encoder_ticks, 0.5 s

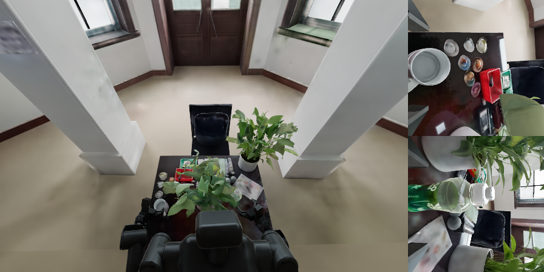R joints 41 -16 -7 -121 -10 4 24, 327 -217 138, 84 44 -32, 46 -89 -1, 107. L joints 38 21 31 -137 13 50 -31, 312 376 147, 71 -19 -68, -26 -97 0, 107. Camera -48 28 1284, 65 1 -76, -1 -100 -3
2510,1868,1968,671,1932,2090,2321,107,2480,2283,2395,493,2200,2621,1700,107

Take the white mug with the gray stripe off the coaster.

2526,1839,2016,686,1927,2028,2273,107,2497,2301,2392,515,2219,2606,1714,107
